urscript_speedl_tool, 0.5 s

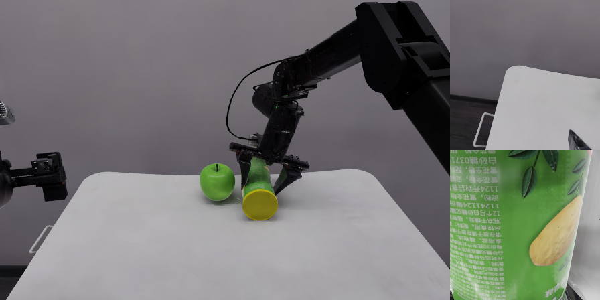R 72 406 676, -28 96 -2, 96 28 0, 65. L -287 251 460, -5 27 96, 99 -10 8, 88. Camera 447, 0 42 91, 100 0 0

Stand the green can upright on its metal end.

speedl(in_tool([-0.024, -0.072, -0.136, 0.33, 0.00, 0.49]), a=5) # right
rq_move(182) # right
speedl(in_tool([0.000, 0.000, 0.000, 0.00, 0.00, 0.00]), a=5) # left
rq_move(0) # left
